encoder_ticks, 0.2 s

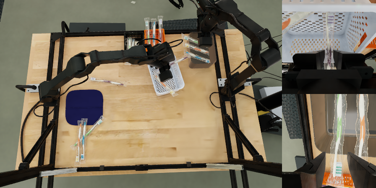R joints -61 91 76 -65 -1 120, 276 -301 145, 15 9 -98, -99 2 -15, 27. L joints 13 141 121 -33 -1 -1, 135 -147 83, 14 -60 -78, 97 23 0, 17. Camera -270 3 1027, 26 -1 -96, -3 -100 0
1358,3088,2910,1310,2039,3416,27,2194,3649,3428,1677,2042,2042,17

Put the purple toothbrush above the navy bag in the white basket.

1358,3088,2910,1310,2039,3416,26,2195,3659,3439,1669,2042,2043,32
